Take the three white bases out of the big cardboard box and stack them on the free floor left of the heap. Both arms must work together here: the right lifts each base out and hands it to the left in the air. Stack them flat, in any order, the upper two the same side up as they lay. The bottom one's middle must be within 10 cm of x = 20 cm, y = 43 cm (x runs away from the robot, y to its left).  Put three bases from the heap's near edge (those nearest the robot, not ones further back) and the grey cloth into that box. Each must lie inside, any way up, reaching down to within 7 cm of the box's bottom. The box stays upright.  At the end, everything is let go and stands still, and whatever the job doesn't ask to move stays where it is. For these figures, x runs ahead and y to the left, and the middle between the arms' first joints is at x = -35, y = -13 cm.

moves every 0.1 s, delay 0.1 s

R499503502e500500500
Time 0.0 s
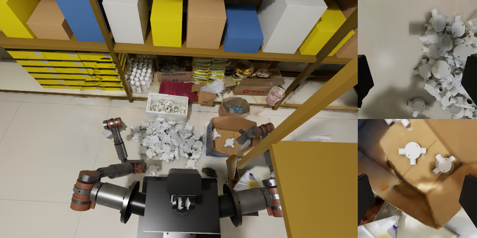C562 R628818380502596528577481561072e661793307 L401819388499596527578484560072e430799317

R495511506499498502500e501500498 L497500501
R492522511498495505500e501501496 L497500501
R490533514497494506500e502502494 L498500500
R489544515497495507500e503501494
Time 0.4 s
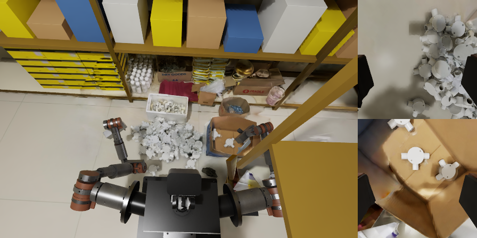C562 R625826385494596526575487565072e662794306 L401819388499596527578484560072e430799317

R490552515497496508500e503501493
R495560511496497507500e503501492
R501564508497498506500e504501492
R507567504498500505500e504501491
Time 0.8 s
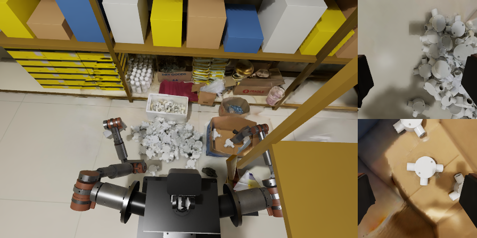C562 R622851391482596522572497569072e663794303 L401819388499596527578484560072e430799317

R513567500498501504500e504501492
R518563496499502502500e504500493
R522556494500503500500e504500493
R523547492500503499500e503500494
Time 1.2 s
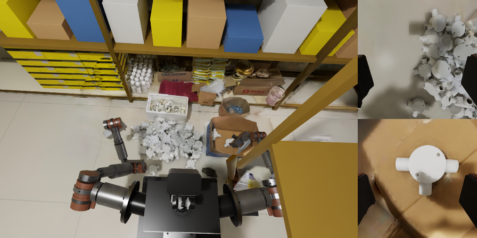C562 R630877391479595522574500567072e665794300 L401819388499596527578484560072e430799317

R519534492500503498500e502500496
R511520495e501500498
R504508498e500500500
hold
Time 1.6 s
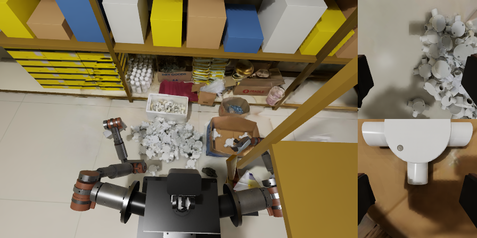C562 R635887388482596522576499565072e665794299 L401819388499596527578484560072e430799317

hold
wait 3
R499509501e495502502
R499525502e485507505
R499528501e483508505
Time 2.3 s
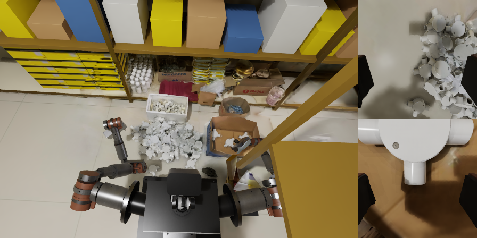C562 R636892388482596522575499566072e664795299 L401819388499596527578484560072e430799317

R498514500e491504503
R499503500
hold
hold
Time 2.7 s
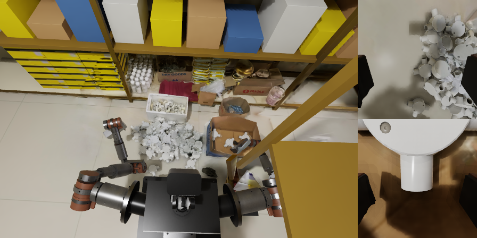C562 R636896388482596522576500565072e661796300 L401819388499596527578484560072e430799317

hold
R498502502500500500463
R496504503500500500463
R496503504500500501478
R496503503500500501491
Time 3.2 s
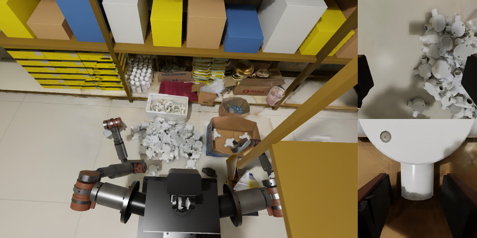C562 R635897389482596522575500566035e660797301 L401819388499596527578484560072e430799317

R498501502500500500465
R500500501500500500467
R500500500500500500476
R500500500500500500476
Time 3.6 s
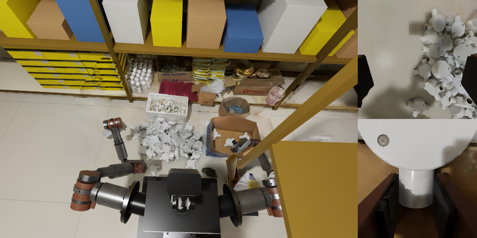C562 R634897389481596522576500566025e659797302 L401819388499596527578484560072e430799317

R500500500500500500476
R500496500
R500491500
R501489500
R501490500
R501490500
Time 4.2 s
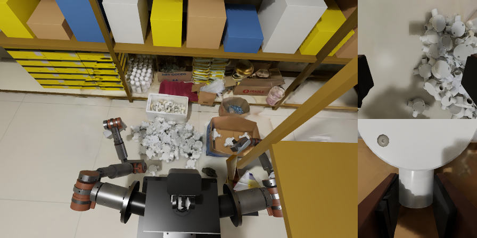C562 R634893390481596522575499566024e661796301 L401819388499596527578484560072e430799317

R500489500
R500489500
R501490500
R501495500
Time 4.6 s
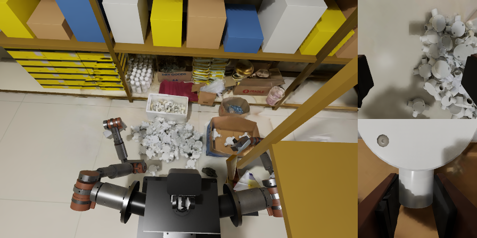C562 R634889390481596522575499566024e663795301 L401819388499596527578484560072e430799317

hold
hold
hold
R479473522503499504490e498495512
R435411565511497512490e495484536
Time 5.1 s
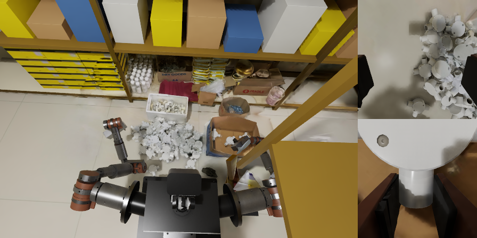C562 R631886391479595522575501567024e663793304 L401819388499596527578484560072e430799317

R448426554510498509490e495487529
R443410550511496510490e495482533
R441407540510495511490e495480533
R467440528508496506490e497487521
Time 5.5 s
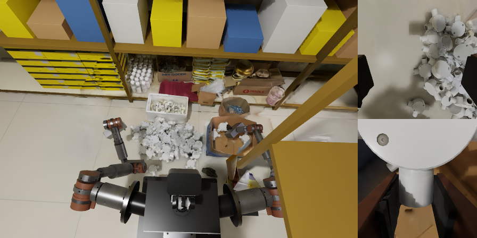C562 R604844417462584538571501571024e662788314 L401819388499596527578484560072e430799317

R495489505
hold
hold
hold
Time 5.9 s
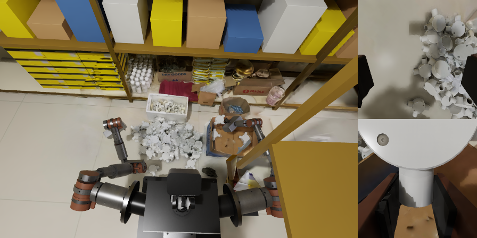C562 R603842418461584537570501571024e658786320 L401819388499596527578484560072e430799317

R478502494498498501490e490502504
R425503480494493503490e466507515
R372497463492486504490e439508526
R348484452494482503490e424502531
R364475450497483500490e428495528
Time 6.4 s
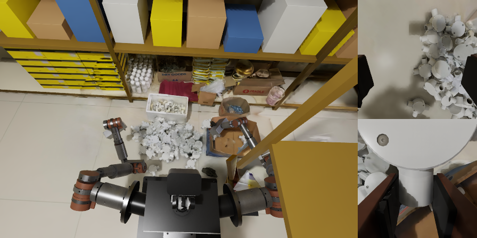C562 R559842404454586521557511581024e643788326 L401819388499596527578484560072e430799317

R411478464500487499490e450493518
R465488486501494500490e480496507
R493497498
hold
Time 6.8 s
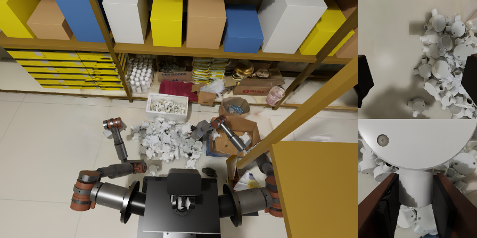C562 R535836396452586516547511587024e628786332 L401819388499596527578484560072e430799317

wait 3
L502499504501501500500e499500501
L510496514503504501500e498499503
L523491527505508501500e497498505
L536486537508512501500e496497508
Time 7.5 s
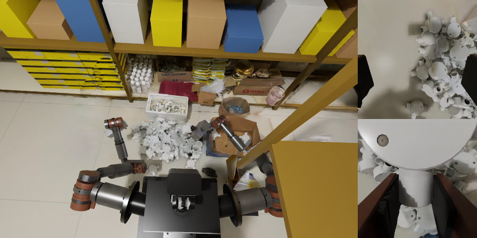C562 R535836396452586516548511587024e628786332 L406818393500595530582482555072e429798318

L549483544510516502500e496497510
L562481545510519502500e495496512
L575481541510521502500e495495514
L586482534510522501500e495494514
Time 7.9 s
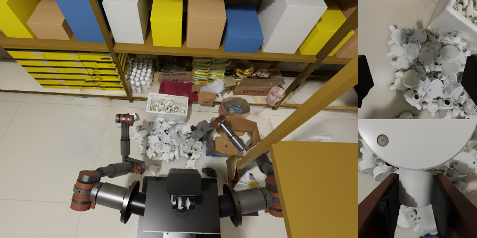C562 R535836396452586516548511587024e628786332 L428811409507590543592478532072e428797322

L595486523509523500500e495494514
L599492511508524500500e496494513
L598500497506523501500e497493513
L594507484504522501500e497493513
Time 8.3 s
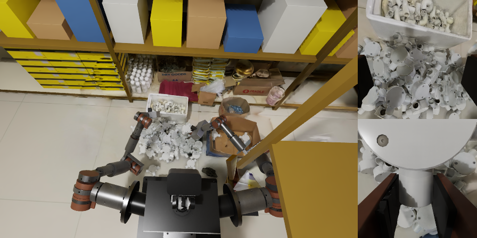C562 R535836396452586516548511587024e628786332 L474806416525583549597475492072e426794328

L587514475502521501500e498493512
L575520468500519502500e499493510
L562523464499517502500e499494509
L549524465499514502500e499496507
